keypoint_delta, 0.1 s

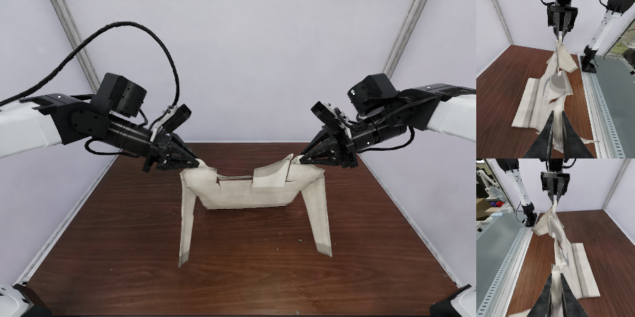R 147 283 346, -89 45 -6, -4 6 100, 11. L -97 286 337, 88 47 -1, 6 -12 -99, 12. Camera 575, 0 63 77, 100 0 0

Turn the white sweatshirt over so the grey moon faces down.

R490430507496487500496488477 L485427510503490498507487476
